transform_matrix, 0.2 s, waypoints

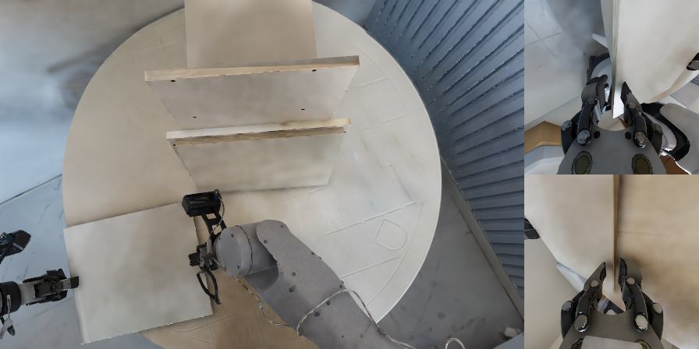R 249 129 17, -11 49 -86, 19 -84 -51, 21. L 196 404 16, 11 -49 -87, 20 -84 50, 23. Camera 300 -7 896, 14 1 -99, 0 -100 -1
right matrix: 0.975 0.190 -0.113 0.249 0.221 -0.841 0.494 0.129 -0.002 -0.506 -0.862 0.017; gripper: 0.021
left matrix: 0.974 0.198 0.110 0.196 0.226 -0.843 -0.489 0.404 -0.004 0.501 -0.866 0.016; gripper: 0.023

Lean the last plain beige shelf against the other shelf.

right matrix: 0.973 0.198 -0.116 0.246 0.230 -0.841 0.490 0.145 0.000 -0.504 -0.864 0.020
left matrix: 0.975 0.192 0.108 0.199 0.221 -0.840 -0.495 0.388 -0.005 0.507 -0.862 0.020; gripper: 0.022
